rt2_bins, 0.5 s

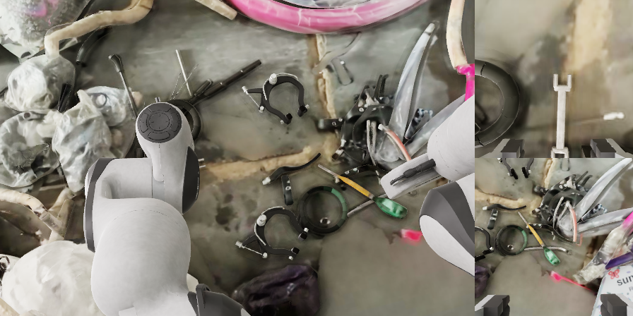R 352 -228 289, -1 -2 -100, 2 -100 2, 68. L 594 146 54, 4 0 -100, -99 14 -4, 49. Camera 284 145 1176, 23 -10 -97, -40 -92 0

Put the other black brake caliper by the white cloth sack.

0 169 142 105 128 128 128 20 114 147 170 128 128 151 71
